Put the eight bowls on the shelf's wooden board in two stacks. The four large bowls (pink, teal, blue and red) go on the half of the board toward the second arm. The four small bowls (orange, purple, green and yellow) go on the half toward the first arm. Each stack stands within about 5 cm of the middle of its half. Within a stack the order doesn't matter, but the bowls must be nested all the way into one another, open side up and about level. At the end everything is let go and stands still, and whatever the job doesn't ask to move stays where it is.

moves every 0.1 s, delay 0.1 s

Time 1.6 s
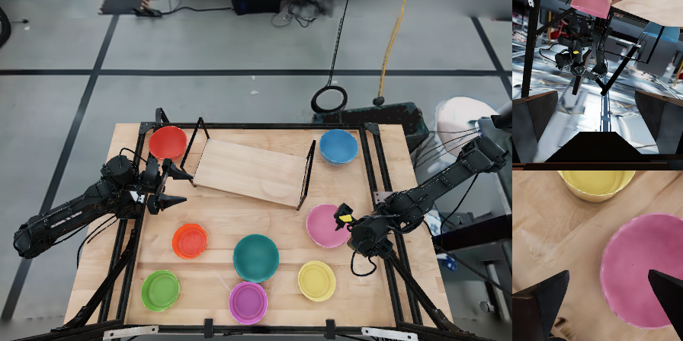C566 R572706283470595490426484565080 L448684317600505492506530595080

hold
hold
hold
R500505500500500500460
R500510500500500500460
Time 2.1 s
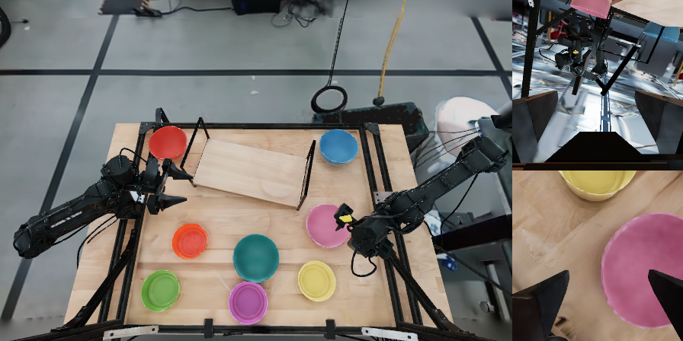C566 R573706283470595490426484565067 L448684317600506492506530595080

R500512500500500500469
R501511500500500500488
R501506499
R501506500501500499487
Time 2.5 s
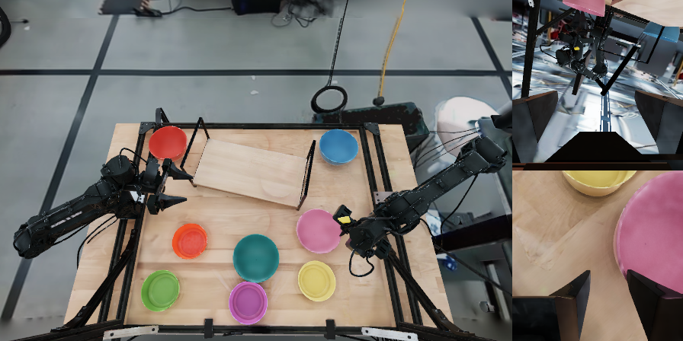C566 R573710283470595490426484565036 L448684317600506492506530595080

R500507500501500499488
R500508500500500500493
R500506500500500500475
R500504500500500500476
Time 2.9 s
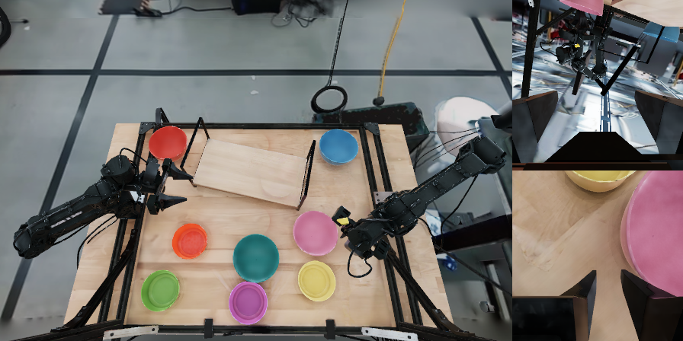C566 R573713283471595490426484565012 L448684317600506492506530595080

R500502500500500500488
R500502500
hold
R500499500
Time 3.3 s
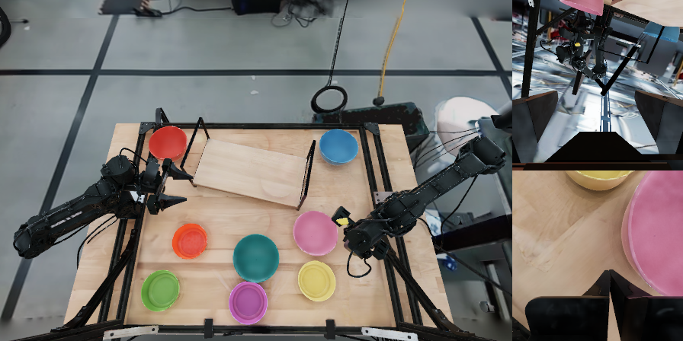C566 R573713283471595490426484565000 L448684317600505492506530595080

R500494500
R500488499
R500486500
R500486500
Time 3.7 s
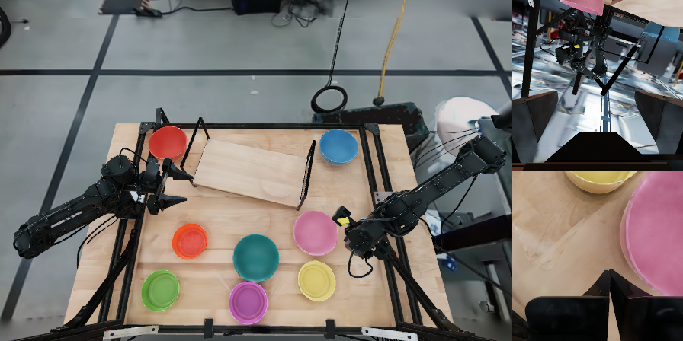C566 R573710283471595490426484565000 L448684317600505492506530595080

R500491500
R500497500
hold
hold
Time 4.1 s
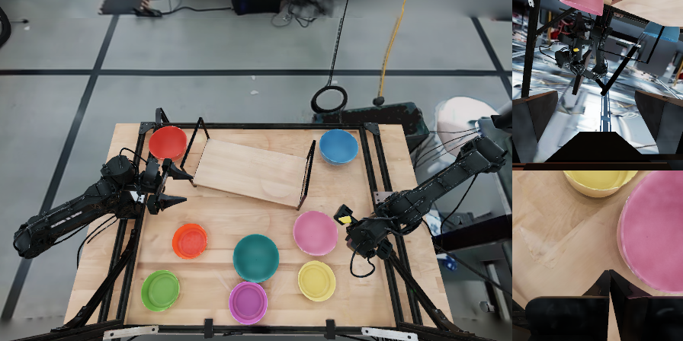C566 R573708283471595490426484565000 L448684317600505492506530595080

hold
R493498497
R478493488
R465490481
R469493483
R484498492
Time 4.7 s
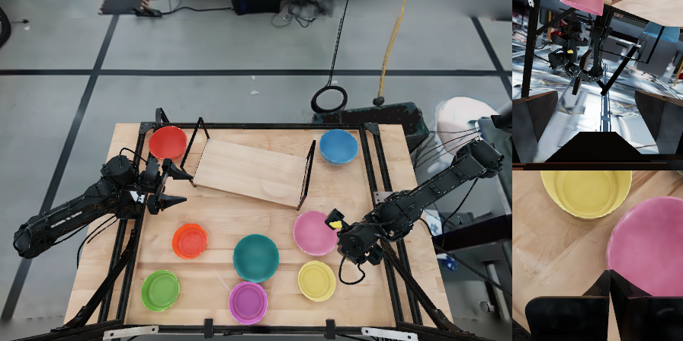C566 R562705278471595490426484566000 L448684317600505492506530595080

R496500498
hold
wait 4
R500503500500500500536
R500505500500500500536
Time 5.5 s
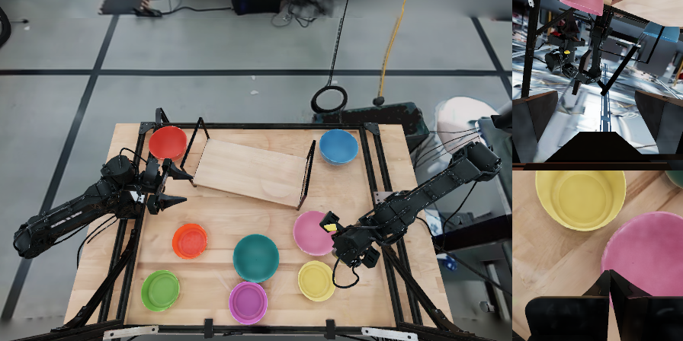C566 R561705277471595490426484566009 L448684317600506492506530595080

R501507500500500500526
R500506500500500500507
R500509500
R501510500
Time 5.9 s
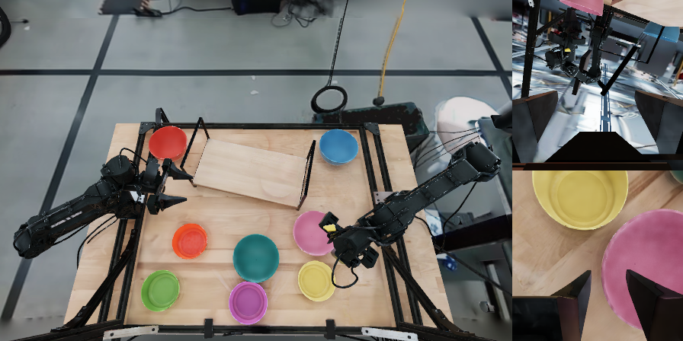C566 R561708277471595490426484566035 L448684317600506492506530595080

R501508500
R501507500500500500488
R501509499500500500488
R501509500500500500493
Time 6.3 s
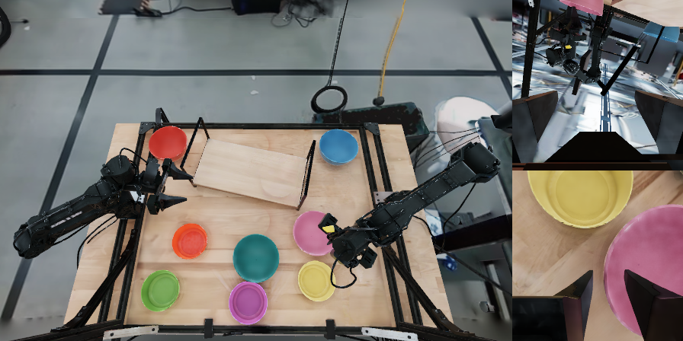C566 R561711277471595490426484565028 L448684317600506492506530595080

R500505500
R500503500500500500476
R500503500500500500476
R501503501500500500488
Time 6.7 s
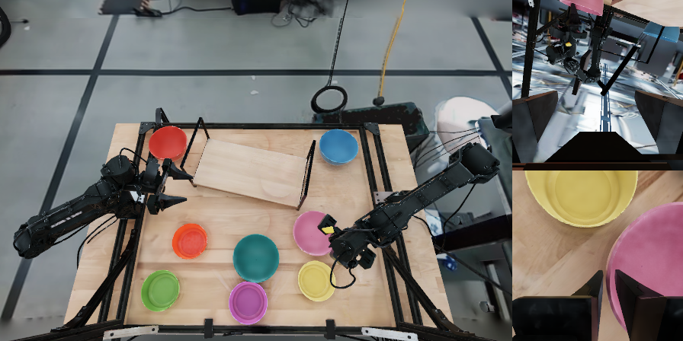C566 R561713277471595490426484565007 L448684317600506492506530595080

R501502500
hold
R501500501
R501495501
R501490500
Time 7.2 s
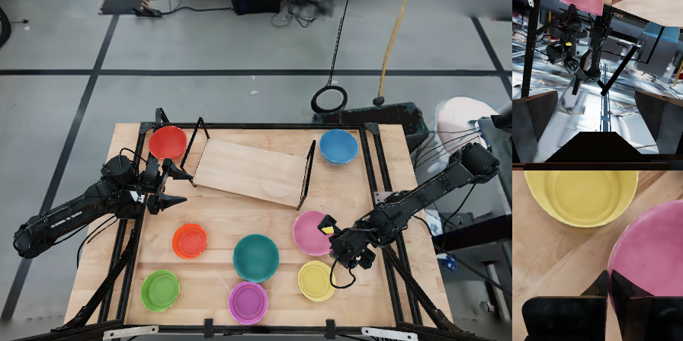C566 R562713277470595490426484565002 L448684317600506492506530595080

R500486500
R499485500
R499491500
R500497499
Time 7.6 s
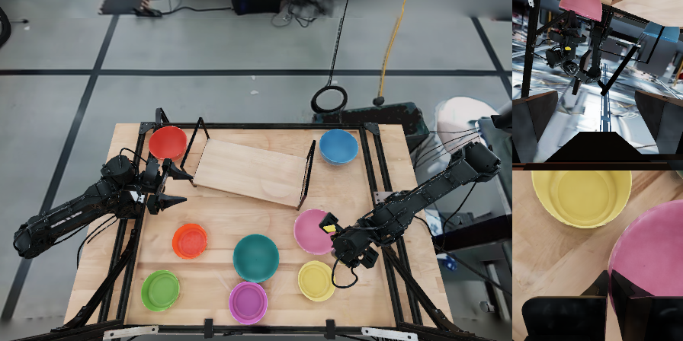C566 R562708277471595490426484565002 L448684317600506492506530595080

hold
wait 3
L500493500
L500474500
L500454500
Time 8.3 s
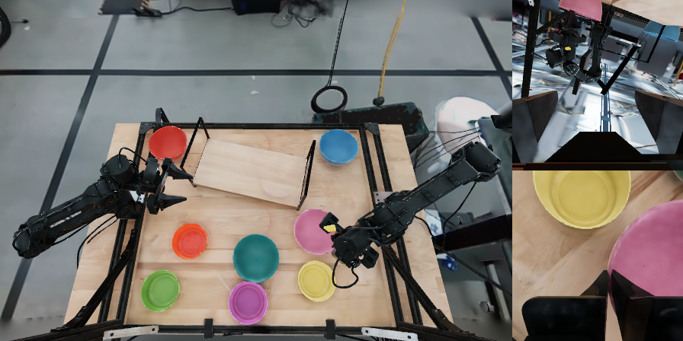C566 R562708277471595490426484565002 L448679317599506492506530595080

L500444499500501499500
L499448499
L499464499
L500485499
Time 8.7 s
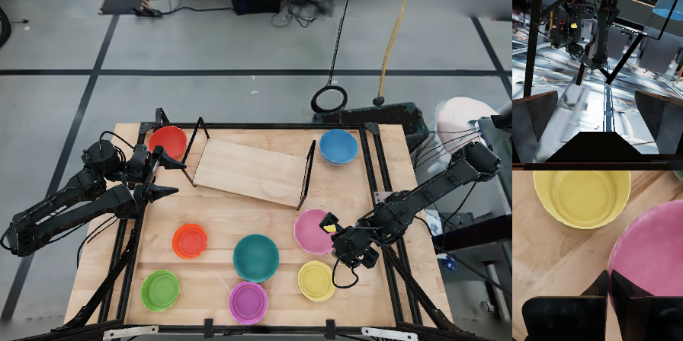C566 R562708277471595490426484565002 L448661317600504491507530595080

hold
hold
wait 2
L501503507499497501500
L502512528497488505500
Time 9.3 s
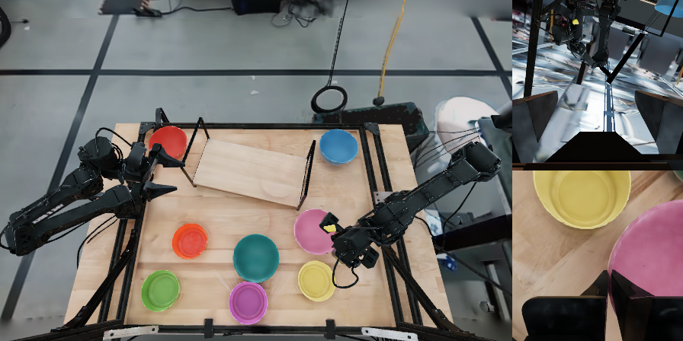C566 R562708277471595490426484565002 L448659317599505491507530595080

L500523555494475510500
L492536578492464514500
L476547591489456518500
L455554593487451520500
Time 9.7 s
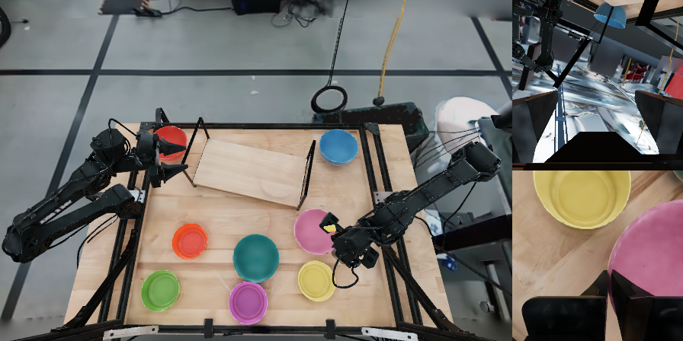C566 R562708277471595490426484565002 L446670340594521527467537587080

L435559585486450521500
L421558569485452521500
L416555548485456520500
L422546528486463518500
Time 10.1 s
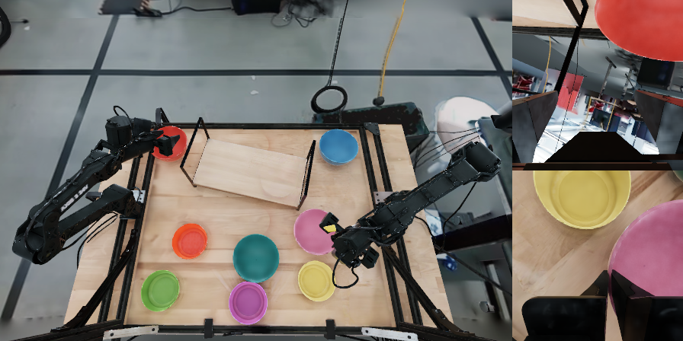C566 R562708277471595490426484565002 L421693371547554570412530536080

L437534514488472514500
L461520505492483508500
L484507501497493503500
L497501500
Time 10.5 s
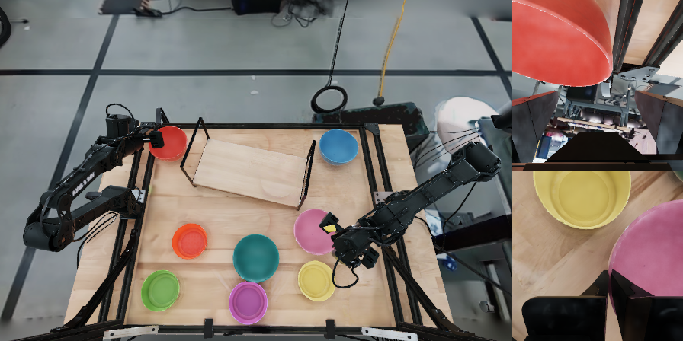C566 R562708277471595490426484565002 L401705376512569571401516501080

hold
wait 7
R496497500
R487491498
R474483496
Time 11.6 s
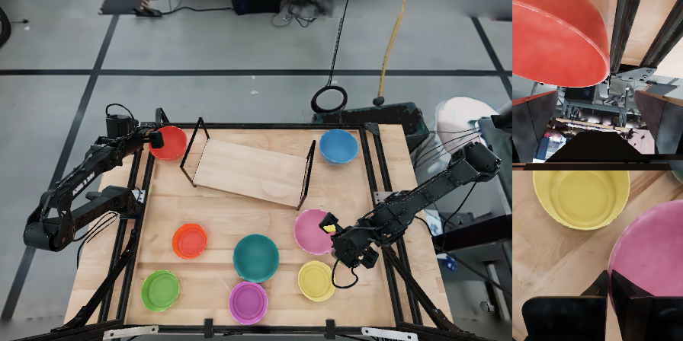C566 R561707277471595490426484566002 L401705376512570571401516500080

R463477496
R456474497
R452474499
R453477502
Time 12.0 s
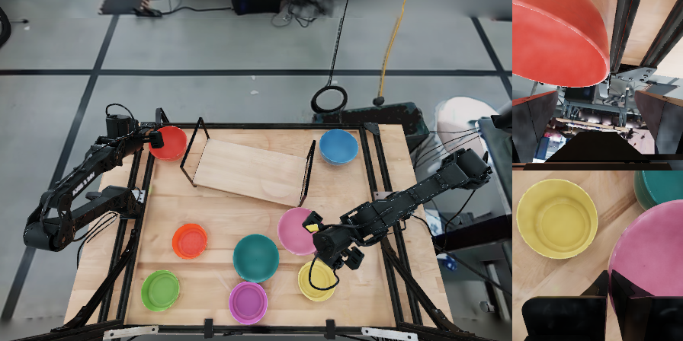C566 R545698276471595490426484566002 L401705376512569571401516500080

R458481504
R467487505
R480493504
R492497501
